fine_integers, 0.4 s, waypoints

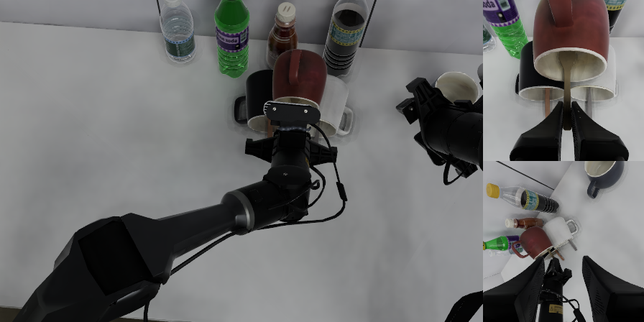R 402 -230 259, 55 25 -80, -54 -62 -57, 45. L 446 -69 94, 74 -3 -67, -2 -100 3, 9. Camera 21 -24 948, 39 4 -92, 10 -100 0
40158,-23010,25870,-24004,10066,-5980,4536,44568,-6865,9432,28430,-125,12602,851

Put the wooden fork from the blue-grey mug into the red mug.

40158,-23010,25870,-24014,10068,-5960,4608,44777,-6943,9213,28432,-357,12708,0
